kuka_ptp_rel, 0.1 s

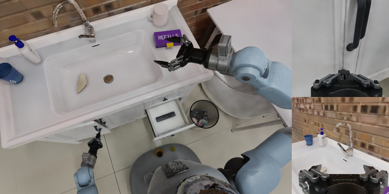R joints 53 17 -51 117 111 -42 6, 515 -96 806, 66 66 -34, 71 -71 0, 103. L joints 89 -56 -42 -99 -21 10 28, 408 328 213, 77 -35 -54, -42 -91 -1, 0. Camera 201 73 1339, 28 -10 -95, -34 -94 0

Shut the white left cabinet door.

R: GRIP(103.6)
L: PTP_REL {A1 -1.13, A2 0.07, A3 0.52, A4 0.49, A5 0.07, A6 0.47, A7 -0.07}
